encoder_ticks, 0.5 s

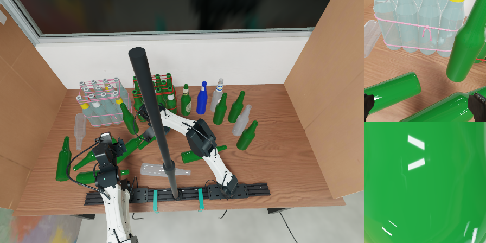R joints 50 128 110 -61 12 -85, 340 90 106, 28 3 -96, 68 70 22, 66. L joints 16 20 26 -32 -1 -1, 215 319 212, 86 28 -43, 30 -95 -1, 90. Camera -200 -23 1008, 55 -1 -84, -4 -100 -1
2619,3499,3304,1356,2183,1077,66,2226,2271,2340,1686,2032,2040,90

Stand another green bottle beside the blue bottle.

2612,3479,3276,1379,2185,1096,25,2226,2271,2340,1686,2032,2040,91
